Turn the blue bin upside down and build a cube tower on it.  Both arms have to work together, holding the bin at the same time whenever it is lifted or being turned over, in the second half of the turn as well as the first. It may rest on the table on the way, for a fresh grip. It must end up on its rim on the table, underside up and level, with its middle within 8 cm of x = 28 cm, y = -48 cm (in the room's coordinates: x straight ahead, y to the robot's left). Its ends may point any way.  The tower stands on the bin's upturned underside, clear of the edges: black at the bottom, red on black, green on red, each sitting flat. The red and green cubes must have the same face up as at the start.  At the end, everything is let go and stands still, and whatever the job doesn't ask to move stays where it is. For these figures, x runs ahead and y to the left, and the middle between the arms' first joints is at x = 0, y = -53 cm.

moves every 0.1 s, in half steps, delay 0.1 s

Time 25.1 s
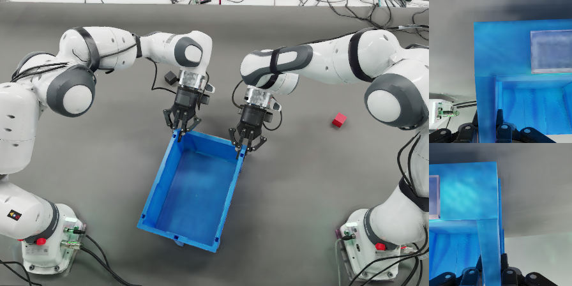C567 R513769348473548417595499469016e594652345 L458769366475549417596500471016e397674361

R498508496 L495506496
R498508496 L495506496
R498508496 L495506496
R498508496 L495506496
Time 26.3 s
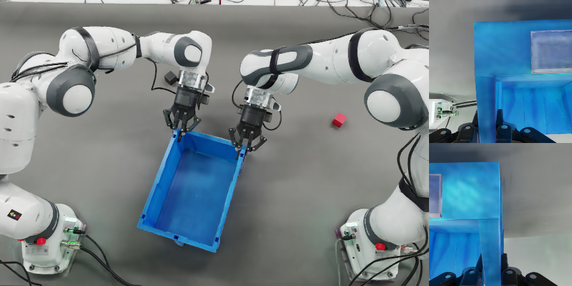C567 R513769348473549417595501470016e594651344 L458769366475549416596500471016e397673361

R503378578512494495490 L496374570514498499490
R505350593515494492490 L500348584517498499490
R508378572512494489490 L503376565514498499490
R509378573513496487490 L504376566516498500490
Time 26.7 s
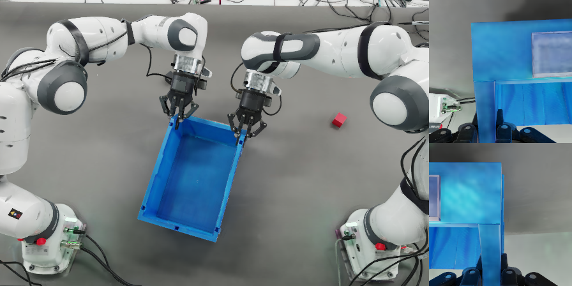C567 R512753359475555420596504473015e596648341 L457753376478555419596498473016e394668359

R510380576513496487490 L506378568517496501490
R509370586517496486490 L505366575521496500490
R510358597523496485490 L507352585527494499490
R509352599530496483490 L505346588534492497490
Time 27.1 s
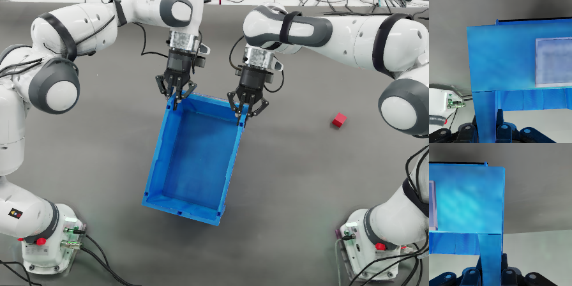C567 R513739367479562424597504476015e597645337 L457740383481561423596497474016e392663357

R509350599534498484490 L505344585539492497490
R506362589541498482490 L504356576547492497490
R506376580547498482490 L503370568551492496490
R504400566549498481490 L503394552556492495490
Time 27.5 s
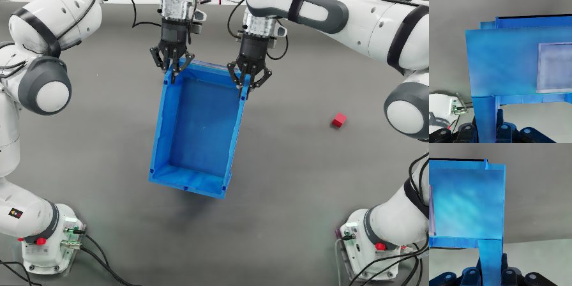C567 R513718382484578439598503480015e598642333 L457718396487577437597497477016e389656352

R506420555552500481490 L505414541558492493490
R505442538554500482490 L504436524560492493490
R501456524555502484490 L501450511562492492490
R496470507557502485490 L498462496562492492490
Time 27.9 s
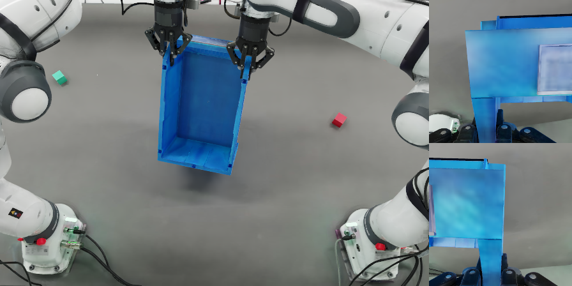C567 R514708389492592462599501483015e599638326 L457708402493591460598498479016e384644341

R495478493558502486490 L497468482563494490490
R495488475558504486490 L495478465565494491490
R495494462560504488490 L496482452565494491490
R494500448556504489490 L496488439562494492490
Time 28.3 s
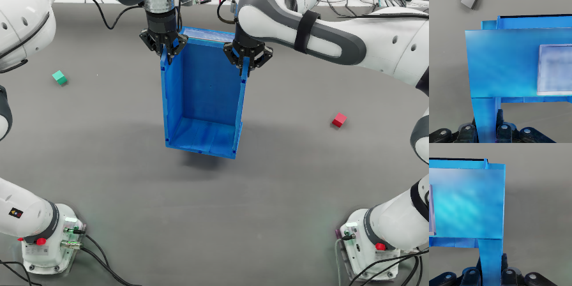C567 R513706387499599488599499485015e602633314 L456707399499599486598498480016e375632321

R497504445550504493490 L497490435555494494490
R500502450544504495490 L500490440549494494490
R503496469534504497490 L505484460538496495490
R505492481528506498490 L509480474531496497490
